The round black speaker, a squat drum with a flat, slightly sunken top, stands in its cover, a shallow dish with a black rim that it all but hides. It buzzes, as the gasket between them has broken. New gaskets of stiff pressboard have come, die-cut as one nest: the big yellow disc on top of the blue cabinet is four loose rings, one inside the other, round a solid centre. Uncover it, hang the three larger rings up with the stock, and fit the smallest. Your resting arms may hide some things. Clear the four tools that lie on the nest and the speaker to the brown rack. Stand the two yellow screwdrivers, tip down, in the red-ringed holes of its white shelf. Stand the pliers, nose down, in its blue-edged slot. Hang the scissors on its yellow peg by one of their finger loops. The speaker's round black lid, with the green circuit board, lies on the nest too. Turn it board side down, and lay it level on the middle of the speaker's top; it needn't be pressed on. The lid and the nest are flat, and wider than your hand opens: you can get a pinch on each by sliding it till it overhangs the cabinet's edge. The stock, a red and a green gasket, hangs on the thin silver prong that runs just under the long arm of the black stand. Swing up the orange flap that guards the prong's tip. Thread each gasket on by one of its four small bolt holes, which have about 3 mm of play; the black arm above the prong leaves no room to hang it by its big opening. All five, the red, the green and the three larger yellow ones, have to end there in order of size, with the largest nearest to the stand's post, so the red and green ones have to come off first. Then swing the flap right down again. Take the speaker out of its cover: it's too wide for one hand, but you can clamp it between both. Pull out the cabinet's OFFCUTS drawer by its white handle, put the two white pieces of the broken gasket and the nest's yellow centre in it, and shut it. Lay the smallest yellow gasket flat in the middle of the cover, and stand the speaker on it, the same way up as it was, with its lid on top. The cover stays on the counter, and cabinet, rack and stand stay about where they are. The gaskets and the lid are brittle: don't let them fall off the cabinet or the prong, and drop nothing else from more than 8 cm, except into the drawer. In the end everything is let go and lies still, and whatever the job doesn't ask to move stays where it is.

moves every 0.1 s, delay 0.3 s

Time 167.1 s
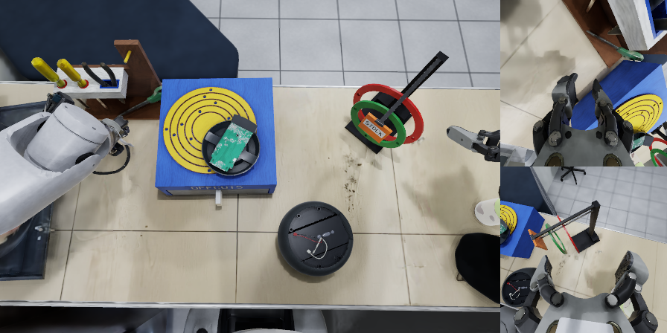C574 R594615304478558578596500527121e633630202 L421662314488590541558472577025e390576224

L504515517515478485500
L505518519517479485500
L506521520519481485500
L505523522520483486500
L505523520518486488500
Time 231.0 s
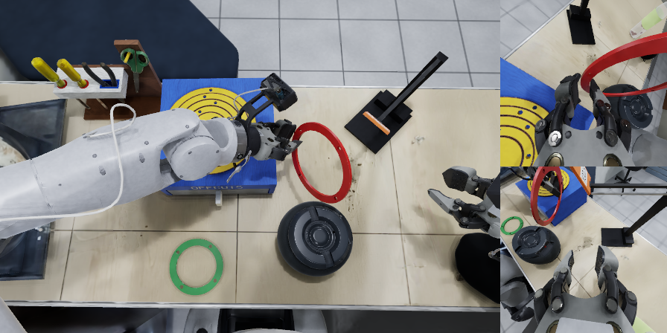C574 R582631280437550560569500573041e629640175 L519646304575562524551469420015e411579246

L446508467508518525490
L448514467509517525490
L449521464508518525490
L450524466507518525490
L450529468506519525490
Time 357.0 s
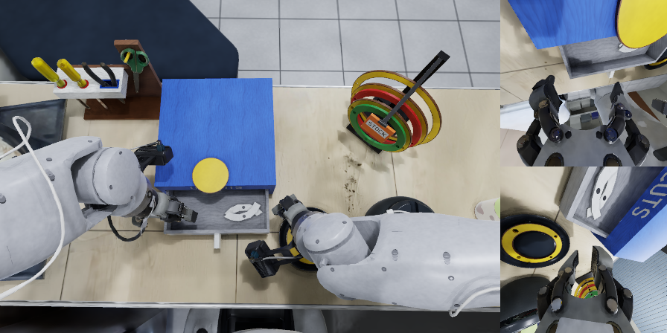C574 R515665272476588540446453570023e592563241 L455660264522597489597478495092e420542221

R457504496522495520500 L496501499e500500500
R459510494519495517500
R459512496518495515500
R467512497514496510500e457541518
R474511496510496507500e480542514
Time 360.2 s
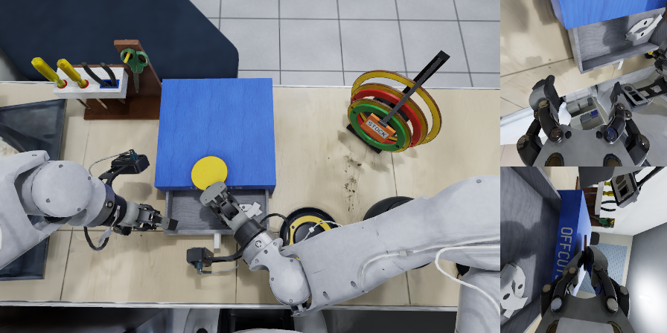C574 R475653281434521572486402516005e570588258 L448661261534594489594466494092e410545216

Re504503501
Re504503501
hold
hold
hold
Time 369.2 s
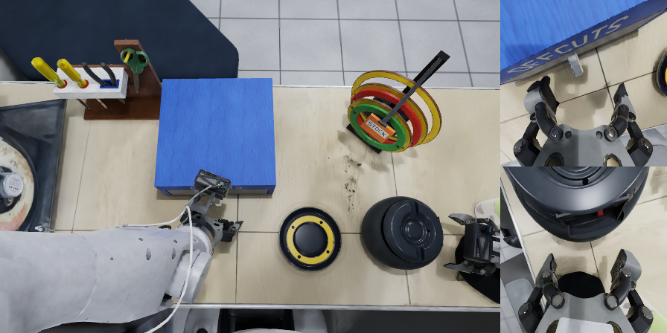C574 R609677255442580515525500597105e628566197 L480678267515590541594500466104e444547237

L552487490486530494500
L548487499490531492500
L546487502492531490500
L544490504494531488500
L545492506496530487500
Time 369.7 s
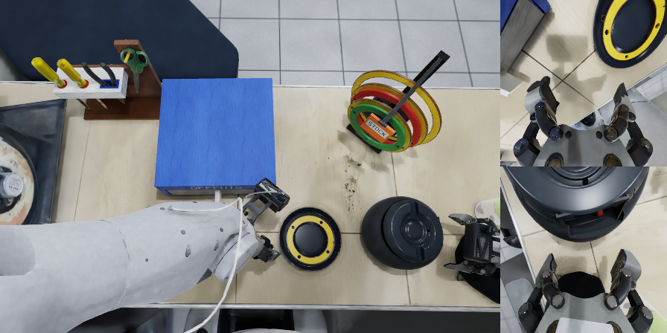C574 R609677255442580515525500597105e628566197 L505674256527596503571482432104e449547237

L546497505499529485500e517527520
L548500505501529483500
L552508505506525482500
L557513505511521479500
L555517498514513481500
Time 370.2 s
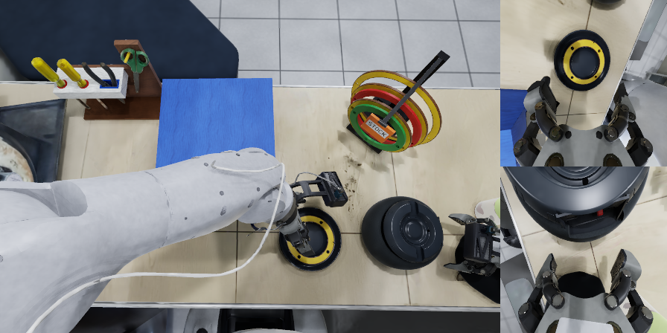C574 R609677255442580515525500597105e628566197 L530669260546586479518468407104e454557245

L550519497516505484500
L536516492513502489500
L525513490509500493500
L511508491503500498500
L502506490e498507503
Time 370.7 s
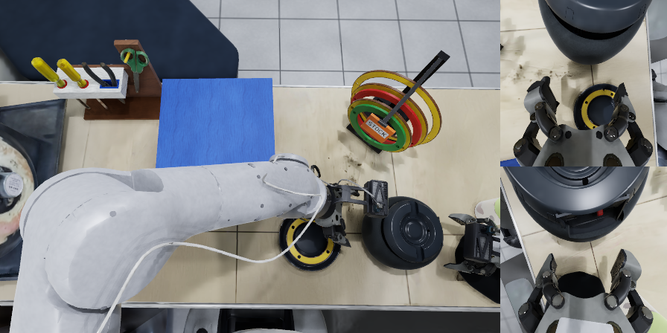C574 R609677255442580515525500597105e628566197 L557674266567573488489494401104e462571252

L498503494e495505503
L498502495
L498503495
L498503494
L498503494
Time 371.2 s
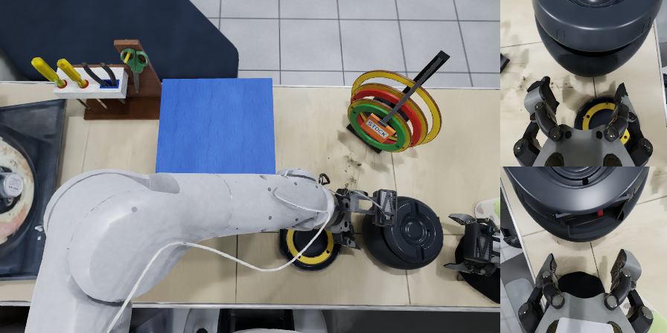C574 R609677255442580515525500597105e628566197 L562676265570571493489501401104e465574253

L498503495
L498503495
L498503495
L497503494
L497503494
L498502496
L499502497
L499502497
L499502497
L498502496
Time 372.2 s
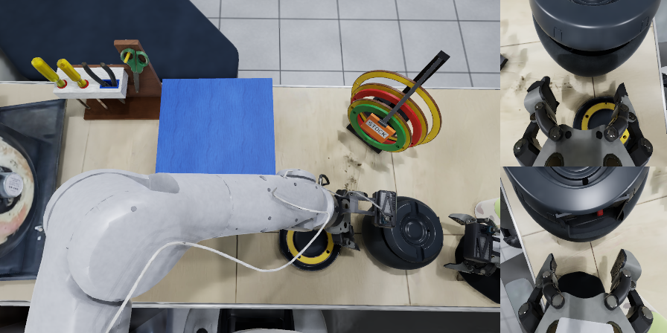C574 R609677255442580515525500597105e628566197 L562676265570571492489500401104e464574253

L498502496
L499501497
L499501498
L499501498
L499501498
L499501498
L499500498
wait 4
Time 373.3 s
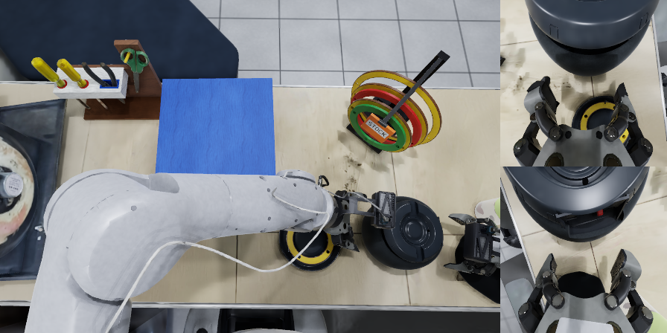C574 R609677255442580515525500597105e628566197 L562676264570571492489500401104e465575253

R493504502 L508504499
R485509504 L515509497
R481510502 L517511495
R483508501 L515510496e503518505
R487504501 L511505498e497516506
R490501500 L509500497
R492500500e497497506 L507498498500500498500
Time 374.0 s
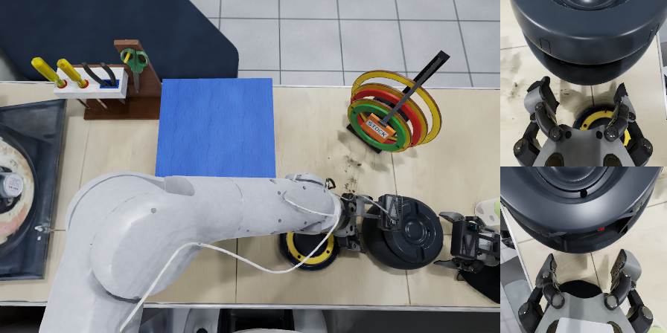C574 R604680257442580515526500597105e629567198 L567679263570571492488500401104e468578253

R493499500500500501500e497497506 L506498496
R493499498499499502492 L506498494500501499493e495509504
R492498499500499503492 L507497493499501499492e494510504
R490498499500499503481 L508496491498501498483
R489498499500499503482 L509496489498502497485
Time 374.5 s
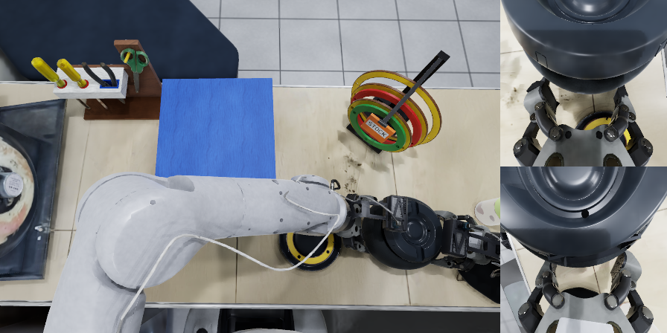C574 R601681257442580516526500597106e629567200 L569680263570571493489501401104e467582255

R489498499500499503482 L509496490498502497486
R489498499 L509496490499502498486
R489498499 L509496490
R489498499 L509496490e500505501
R489498499 L509496490e500505501
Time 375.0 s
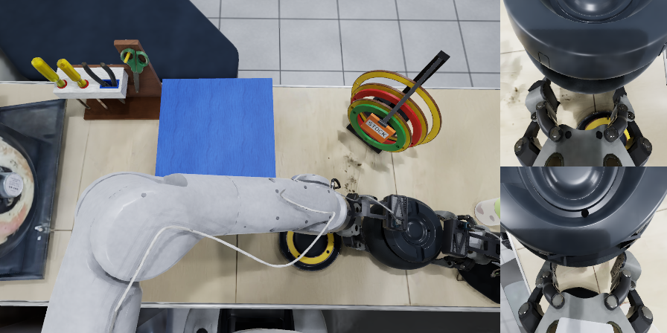C574 R601681257442580515526500597105e629567200 L569680264570571493489501401101e465584256

R489498499 L509496489498501497490
R489498499 L509496489498501497490
R489498499 L509496489498501497490
R489498499 L509496490498502498490
R489498499 L509496490499502498490
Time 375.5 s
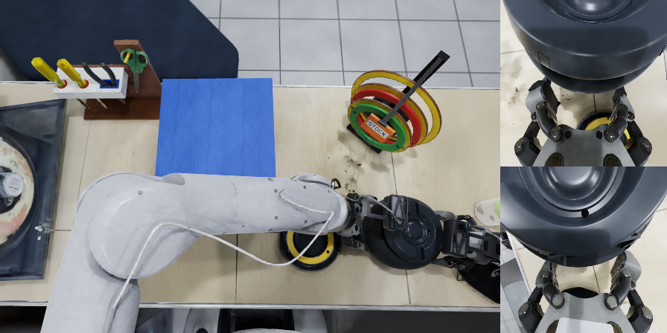C574 R601681257442580515526500597105e629567200 L569680264570571493489501401101e464585256

R489498499 L509496490499501498490
R489498499 L509496489
R489498499 L509496489499501497490
R489498499 L509496490499502497490
R489498499 L509496490499502498490
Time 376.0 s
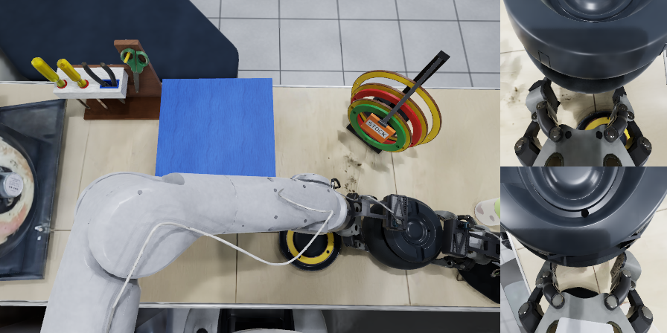C574 R601681257442580515526500597105e629567200 L569680264570571493489501401100e464585256

R489498499 L509496490499502498490
R489498499 L509496489498502498490
R489490499 L510488490499501497490
R489483500500499503490 L511480491499501497490
R489479501501500503490 L511475492499502497490
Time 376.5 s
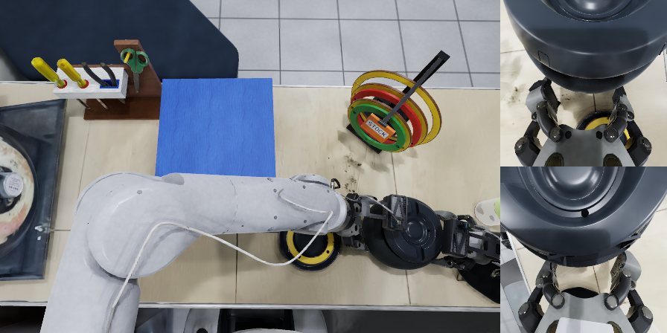C574 R601681257442580515525500597105e628567200 L569680264570571493489501401100e464585256

R488479503502500504484 L510475493499502497490
R487485502501499504484 L510482492499501497490
R487491502501499504484 L510488492499501496490e498502501
R487494501501500504490 L510492492499501496490e498504501
R486494501501500504490 L510492492499501497490
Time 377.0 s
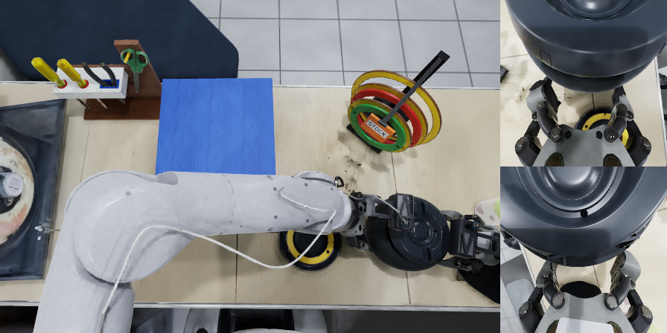C574 R602676257443581515525500597103e626563199 L569675263569572493489501401099e463582256

R486494501501499504490 L509492492499501497490
R486494501501499504490 L509492492499501497490
R486494502501499505490 L510492492499501497490
R486494502501500505490 L510492492499501497490
R487494502501500504490 L510492492499501497490
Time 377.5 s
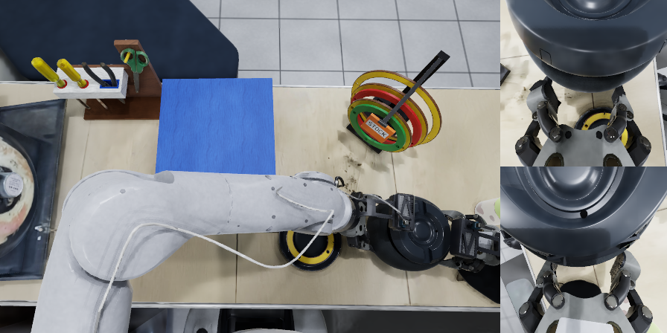C574 R602675257443581515525500597103e626562198 L569674263570572493489501401098e462582256

R486494502501500504490 L510492492499501497490
R486494501501499504490 L510492492499502497490
R486495501500499505490 L510492492498502497490
R486495501500499505490 L510492492498501497490
R486495502501500504490 L510492492499501497490
R486494502501500504490 L510492492499501497490
R486494502501499505490 L510492492499501497490
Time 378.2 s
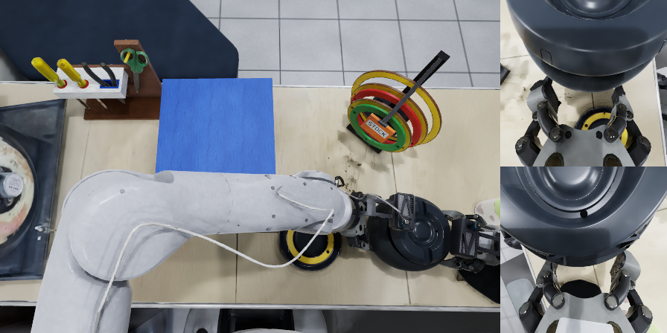C574 R602675257443581515525500597103e626562198 L569674263569572492488501401098e462582256

R486494501501499505490 L510492492499501497490
R486494502501500505490 L510492492499501497490
R486494502501500504490 L510492493499501497490
R486494502501500504490 L510492493499501497490
R486485502501499505490 L509483493499501497490
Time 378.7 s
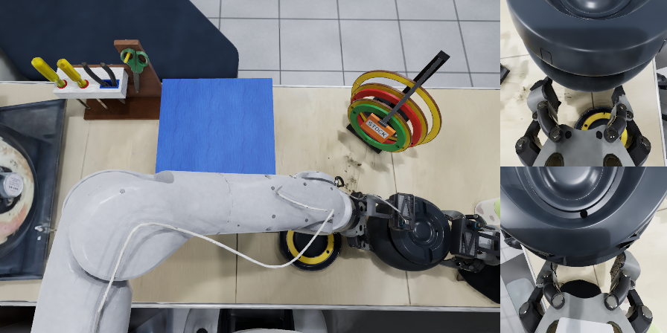C574 R602675257443581515525500597103e626562198 L569674263569572493489501401097e462582256

R485476502501499505490 L508474493499501497490
R473477509501498504490 L496475498500500496490
R462483514501496504490 L484480503500498496490
R453487517501494504490 L475486505499496497490
R450490518501493504490e490495523 L472489506499496497490
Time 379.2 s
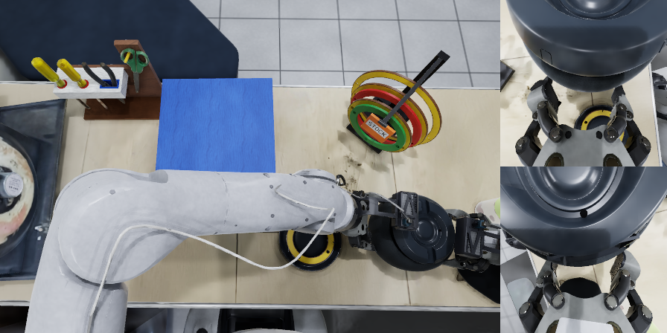C574 R601671258443581514525500597103e624560198 L568670264569572493489501401097e459579255

R447491515501493505490e488494525 L470491504499496497490
R446493512500493504490 L468492501499495497490
R445493504500492504490 L467492495500495498490
R445493499500492504490 L467492491500495498490e473482490
R447493490499493504490 L468493483500496497490e474483488
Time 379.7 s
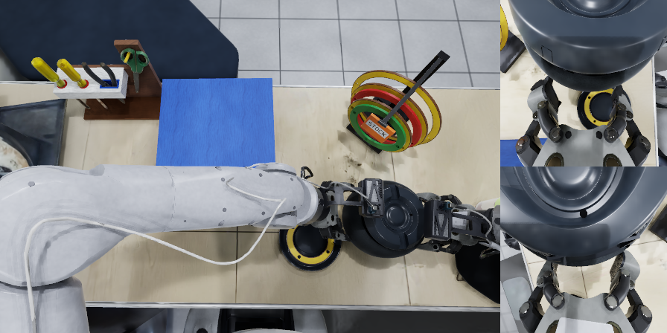C574 R585668266442581510517499599102e620557206 L551667269570571499498501400096e445573254

R448494485499493504490 L469493480500496497490
R449494481499493504490 L470494476500496497490
R451495479499493504490e495498504 L471494475500496498490
R456498479499494504490e498501505 L476497477500497498490
R460501482499495504490 L481500481501498497490
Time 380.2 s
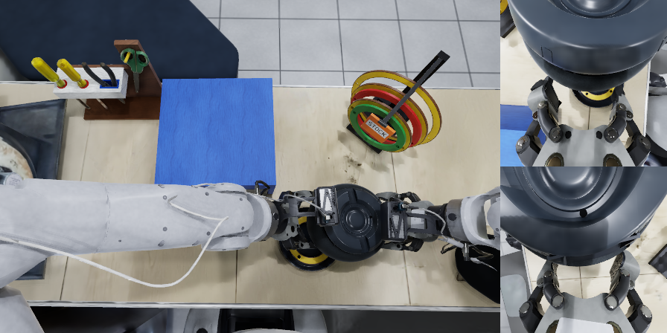C574 R565668264442581504506499600102e615555213 L531667263570571507509501400096e430567249

R472507487499497504490 L492507488500499497490
R482512491499498504490 L502511494
R487506494499499504490 L507506497501501497490
R487498495499499504490 L508498499501501497490
R488494496499499504490 L508494500501501497490
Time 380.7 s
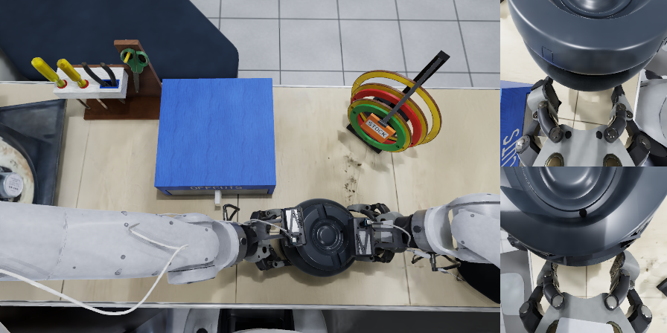C574 R553672258442581501500500600102e613555217 L519670255569571511515501401096e421566246

R488494496499499504490 L508493500501502497490
R488494496500499504490 L508493500501502497490
R488494496500499504490 L508493500501501497490
R488494496499499504490 L508493500501501497490
R488494496499499504490 L508493499501501497490e505496500
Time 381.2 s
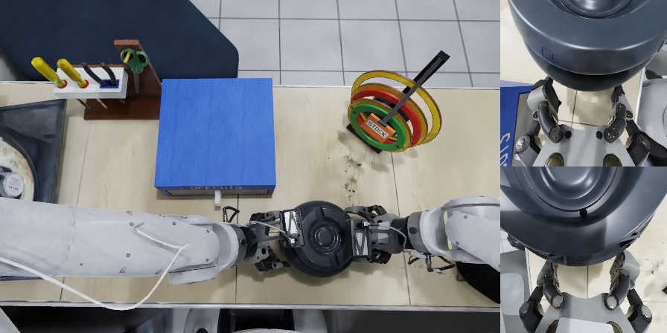C574 R553674258442581500500500600101e613557219 L518673255569571511515500401096e422568247

R488494496499499504490 L509493500501501497490e505496500
R488494496500499504490 L508493500501502497490
R488493496500499504490 L508493500501502497490
R488493496500499504490 L509493500501501497490
R488494496499499504490 L509493499501501497490
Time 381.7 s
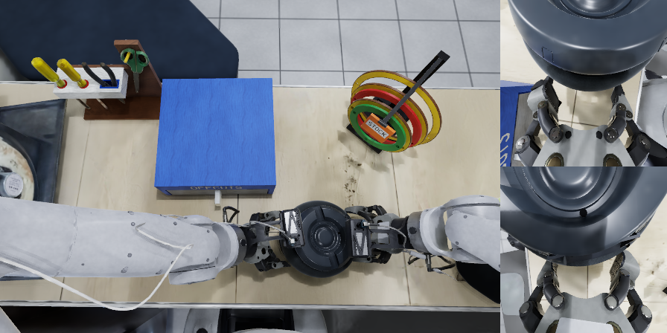C574 R553674258442581500500500600101e613557219 L518673255569572511515500401096e422567247

R488494495499499504490 L509493499501501497490
R488494495499499504490 L509492499501501497490
R488494496500499504490 L509492500501502497490
R488494496500499504490 L509492500501502497490
R488494496499499504490 L509492500502501497490
R488494495499499504490 L509492499501501497490
R488494495499499504490 L509492499501502497490
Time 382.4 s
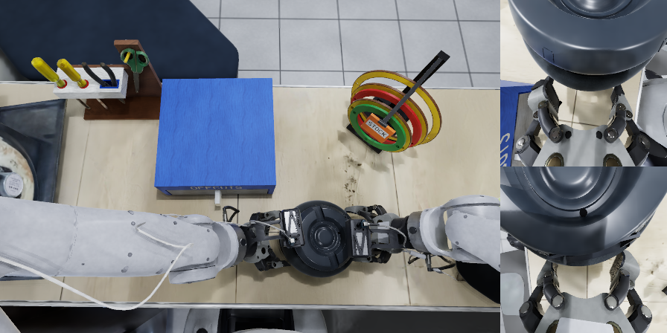C574 R553674258442581500500500600101e613557219 L518673255569572511515500401095e422567247

R488493496499499504490 L509492500501502497490
R488493496499499504490 L509492500502502497490
R488494496500499504490 L509492500502502497490
R488494496500499504490 L509492500502501497504
R487493495499499504490 L509493499501501497500
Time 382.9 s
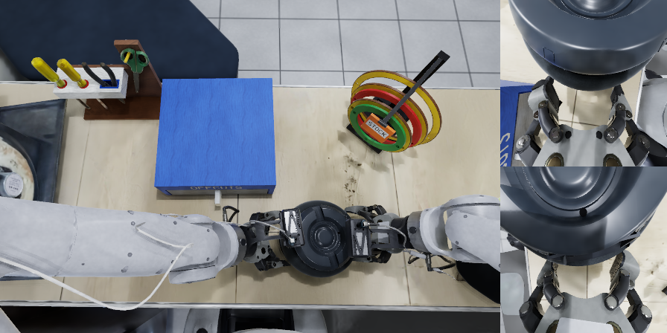C574 R553674258442581500500500600101e613557219 L518673255569572511515500401094e423567247

R487493495499499505490 L509493499501502496490
R488493495499499505490 L509492499501502496490
R487493495499499504490 L509492499501502497504
R487494495499499504490 L509492499501501497500
R488494496500499504490 L509492499501501497500
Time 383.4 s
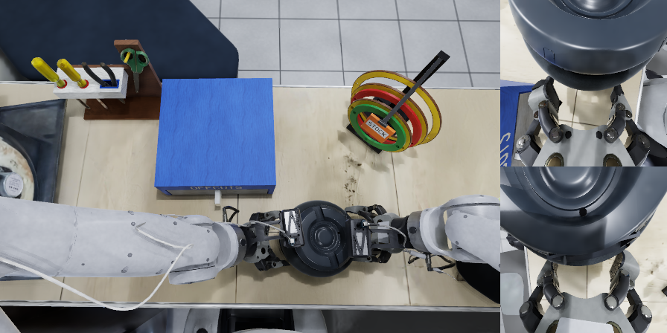C574 R553674258442581500500500600101e613557219 L518673255569572511515500401093e423567247

R488494496500499504490 L509492500501501497500
R488493496500499504490 L509492500501502497500
R488493496499499504490 L509492500501502497500
R487494495499499504490 L509492499501501497500
R487494495499499504490 L509492499501501497500
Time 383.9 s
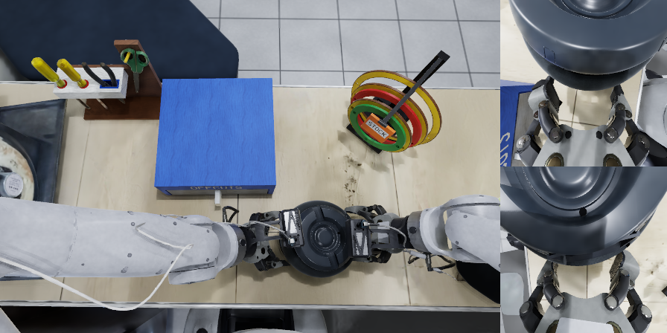C574 R553674258442581500500500600101e613557219 L518673255569572511515500401093e422567247

R488494496499499504490 L509492500501502497500
R488493496500500504490 L510492500502502497500
R488493496500499504490 L510492500502501497500
R487493495499499504490 L510492499501501497500
R487494495499499505490 L509492499501502496500
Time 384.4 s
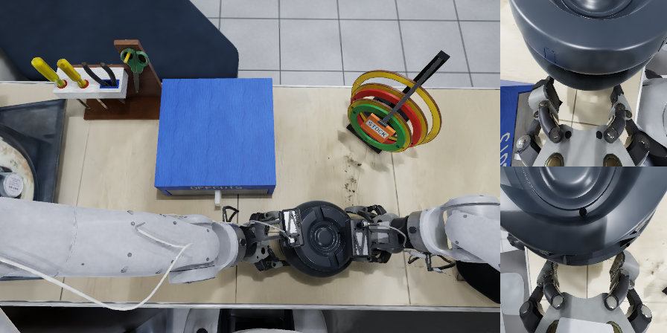C574 R553674258442581500500500600101e613557219 L518673255569572511515500401093e422567247

R487494495499499505490 L509492500501502496500
R487493496499499505490 L509492500501502496500
R488493496499499504490 L510492499501501497500
R487493495499499504490 L509492499501501497500
R487493496500499504490 L509492500501502497500
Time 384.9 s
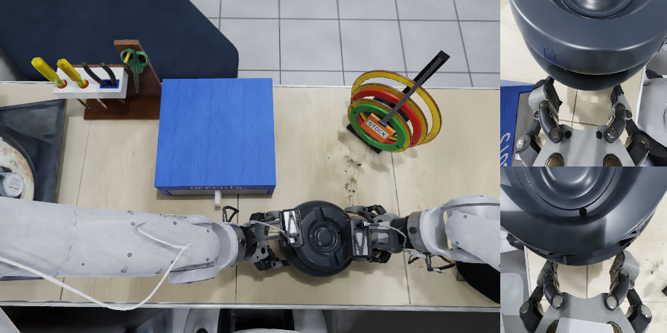C574 R553674258442581500500500600101e613557219 L518673255569572511515500401093e422567247

R487493496500500504490 L509492500502502497500
R487493496500499504490 L509492500501501497500
R487494495499499505490 L509492498501501497500
R487494495499499505490 L510492499501502497500
R487493495499499504490 L510492500501502496500
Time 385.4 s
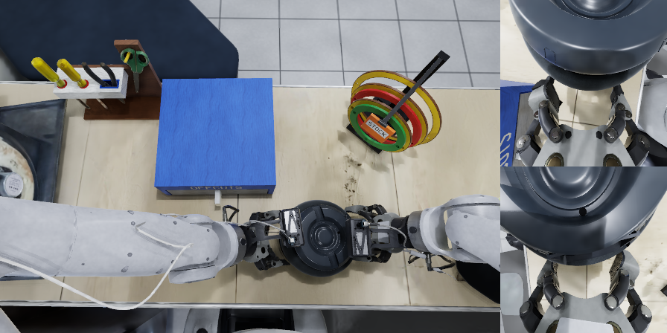C574 R553674258442582500500499600101e613557219 L518673255569572511515501401093e423567247

R488493496499500504490 L510492500501502496500
R487493495499499504490 L509492499501501497500
R486497495499499505490 L508495499501501497500
R484501496499499505490 L507499500501502497500
R485503496499499504490 L508502500502502496500
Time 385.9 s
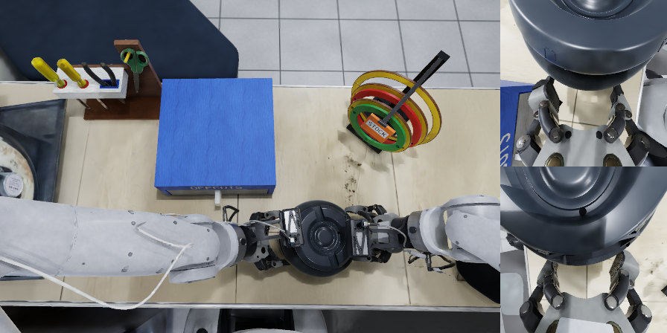C574 R553674258442582500500500600101e613557219 L518673255569572511515500401093e423567247

R486502496499499504490 L509502500502501496500
R487502495499499504490 L510501499501502496500
R487502496500499505490 L510501500501502497500
R488500496499499504506 L509499499501501497514
R489499494499500504500 L507499498
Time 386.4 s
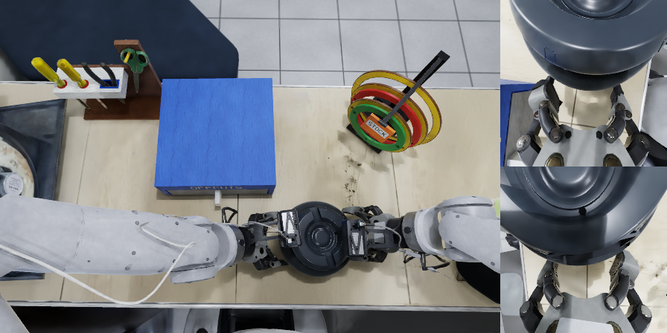C574 R552677258442582500500500600100e613559222 L517677255569572511515500401093e423569249

R492498495499500503514 L504499497500501498507
R497499496499499501505 L501500497
R502500498 L497501497499501500500
R508501500 L493502498
R506501500 L494502499
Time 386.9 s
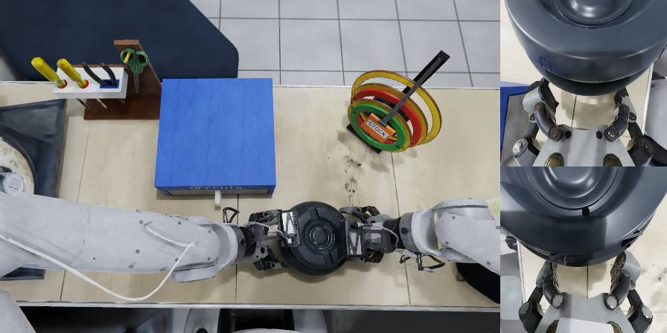C574 R550678258440580500500500600106e614561223 L519677255570570511515501401106e424571249

R503500500 L498501500
hold
hold
hold
hold
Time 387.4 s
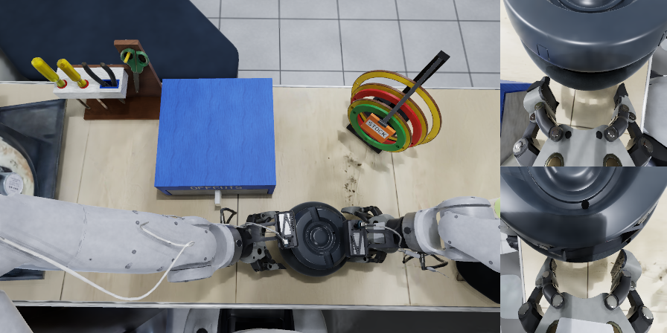C574 R552679258440580499499501600106e614561222 L517678255570570510514500401105e422570248

R506493500 L494493500
R511486500 L488486499
R519481503 L480481500
R525479504 L475479500
R523482506 L478482501
R518486506 L482486501
R510493503 L490493501
R504498503 L496498501
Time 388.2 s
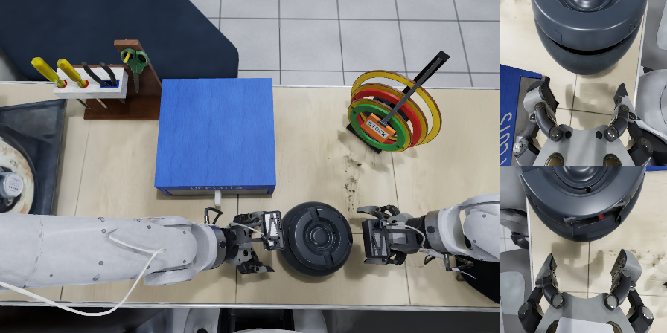C574 R560671257440580498498502600106e615557215 L509670253570570510514499401105e415564242

hold
hold
hold
hold
hold
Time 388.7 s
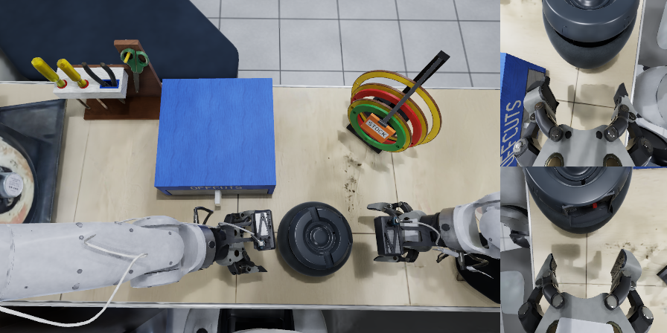C574 R563669259440580499499501600106e616556212 L506668253570570510514500401105e412562238

hold
hold
hold
hold
hold
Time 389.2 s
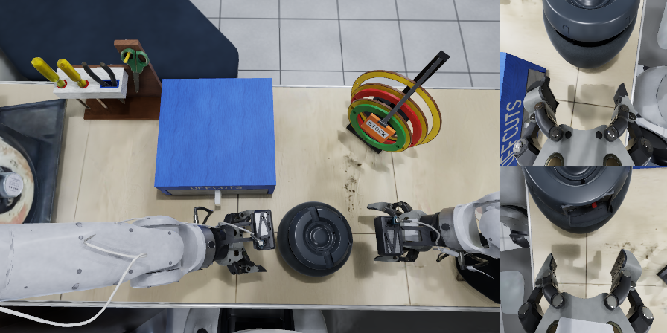C574 R563669259440580499499501600106e616556212 L506668254570570510514500401105e411562238

hold
hold
hold
hold
hold
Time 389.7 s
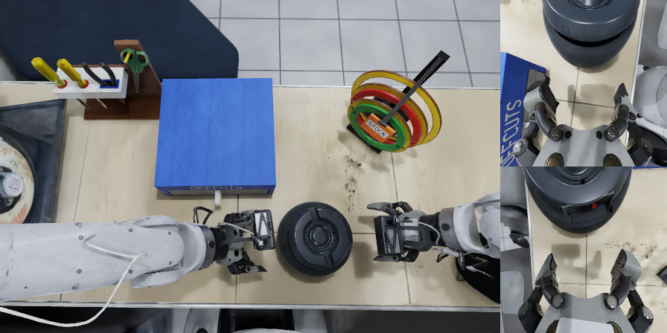C574 R563669259440580499499501600106e616556212 L506668254570570510514500401105e411562237

done
